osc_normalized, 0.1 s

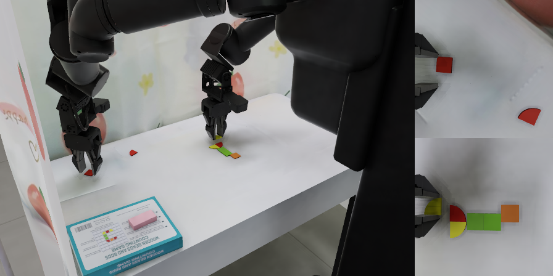R 415 -25 25, 0 0 -100, 1 100 0, 23. L 462 385 32, 0 0 -100, -78 -63 0, 35. Camera -466 644 674, 69 -50 -52, -59 -81 0

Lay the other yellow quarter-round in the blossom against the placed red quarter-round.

[-0.002, 0.011, -0.008, 0.000, 0.000, 0.000, 0.64, 0.007, 0.016, -0.002, -0.001, 0.001, -0.017, 0.32]
